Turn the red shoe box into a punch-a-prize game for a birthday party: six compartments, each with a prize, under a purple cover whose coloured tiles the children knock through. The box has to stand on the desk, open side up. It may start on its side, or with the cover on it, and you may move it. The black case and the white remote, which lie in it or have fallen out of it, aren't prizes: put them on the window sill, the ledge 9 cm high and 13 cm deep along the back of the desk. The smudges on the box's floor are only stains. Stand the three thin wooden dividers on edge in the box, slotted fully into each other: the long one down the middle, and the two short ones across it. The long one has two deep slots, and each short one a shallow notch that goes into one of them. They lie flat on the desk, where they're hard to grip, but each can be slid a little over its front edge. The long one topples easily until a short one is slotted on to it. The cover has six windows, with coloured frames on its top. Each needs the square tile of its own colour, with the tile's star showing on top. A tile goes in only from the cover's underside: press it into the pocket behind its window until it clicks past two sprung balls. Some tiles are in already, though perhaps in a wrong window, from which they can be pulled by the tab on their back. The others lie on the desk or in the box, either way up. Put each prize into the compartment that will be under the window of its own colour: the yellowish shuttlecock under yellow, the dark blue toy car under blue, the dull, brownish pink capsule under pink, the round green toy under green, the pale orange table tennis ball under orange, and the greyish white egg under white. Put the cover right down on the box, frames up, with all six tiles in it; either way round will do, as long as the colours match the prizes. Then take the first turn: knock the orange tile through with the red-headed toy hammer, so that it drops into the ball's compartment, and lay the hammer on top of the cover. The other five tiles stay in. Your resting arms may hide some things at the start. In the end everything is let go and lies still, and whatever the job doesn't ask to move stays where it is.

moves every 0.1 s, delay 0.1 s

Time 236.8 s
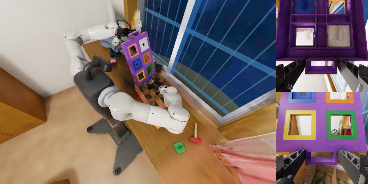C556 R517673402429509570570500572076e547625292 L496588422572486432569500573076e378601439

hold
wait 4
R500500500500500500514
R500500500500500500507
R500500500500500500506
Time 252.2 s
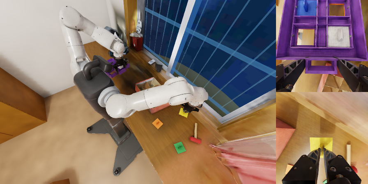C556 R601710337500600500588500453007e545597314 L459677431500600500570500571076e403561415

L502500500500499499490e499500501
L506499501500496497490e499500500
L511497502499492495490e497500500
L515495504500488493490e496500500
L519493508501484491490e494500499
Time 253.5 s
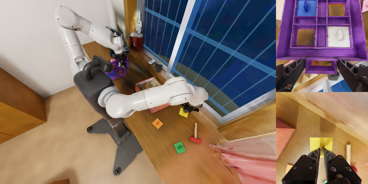C556 R601710337500600500588500453008e545597314 L472669444522597514501485599076e397560414

L488492513499477500490e492500498
L487493510498479501490e492500498
L486494506497482501490e492500498
L486495503497484501490e493500498
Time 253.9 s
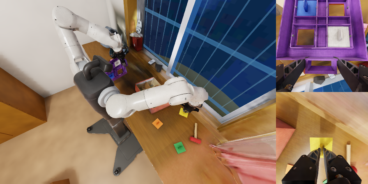C556 R601710337500600500588500453008e545597314 L466666448515597518469487594076e394560413

L487496501497486502490e494500498
L489497499497490502490e496501499
L493498499498493501490e496501500
L496498500499496500490e497501500
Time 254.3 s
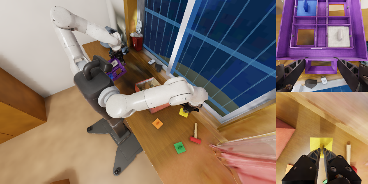C556 R601710337500600500588500453008e545597314 L461665448509598516453490588076e392560412

Le499500500
hold
hold
hold
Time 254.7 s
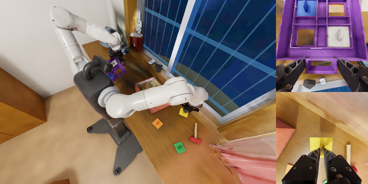C556 R601710337500600500588500453008e545597314 L460665448509598516452490587076e392561413

hold
L503501502499498500490e503501502
L508503508498494498490e506504510
L513507518497490497490e509510519
L517511526494485496490e512517528
L518517534492479496490e514523534
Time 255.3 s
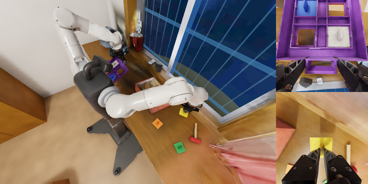C556 R601710337500600500588500453008e545597314 L464667453510599513442495581076e394564417

L514524540491475497490e514530537
L506532543490471498490e513536538
L496539543488468500490e511540536
L485545542487467502490e508544533
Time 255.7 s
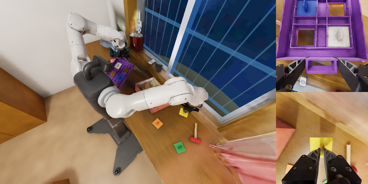C556 R601710337500600500588500453008e545597314 L467680470510600501413508548076e400578433

L475549538487467504490e504546529
L465550532486467505490e501546524
L460547525487469505490e498542518
L459541520489473506490e496538513
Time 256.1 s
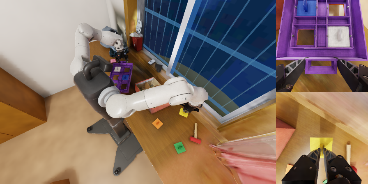C556 R601710337500600500588500453008e545597314 L454700482506599484400507502076e401595443

L463533513490478506490e495532509
L470524508492483504490e496524506
L481514505496489502490e497513503
L493505503499496501490e498505501
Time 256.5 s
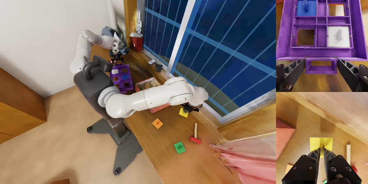C556 R601710337500600500588500453008e545597314 L442710486505597475402500479076e399605446

hold
hold
hold
hold
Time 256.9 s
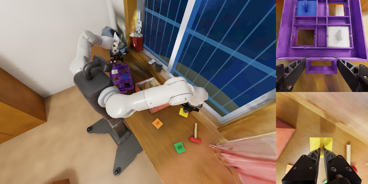C556 R601710337500600500588500453008e545597314 L441711486505597475403499477076e400607447

L499516500
L500531500
L499525499
L500522500
L501529501
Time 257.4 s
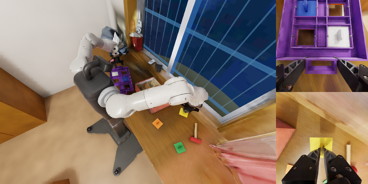C556 R601710337500600500588500453008e545597314 L441721486506597475403500477076e403612448

L499528499
L500519500
L501508502501500500514
L500503501500500500507
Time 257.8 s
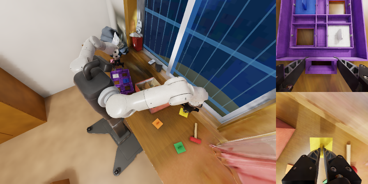C556 R601710337500600500588500453008e545597314 L441729486506596474403499477076e406617448

L499502500500500501506
hold
hold
hold
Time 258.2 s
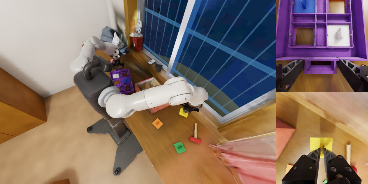C556 R601710337500600500588500453008e545597314 L441729486505597474403499477081e406617448

L499488506
L497476512
L498461518
L496454517
L499471511e489491499
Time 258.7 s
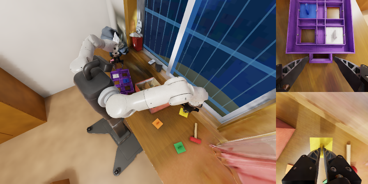C556 R601710337500600500588500453008e545597314 L440716491504596474403498477081e404614448

L499491505e492500500
hold
hold
hold
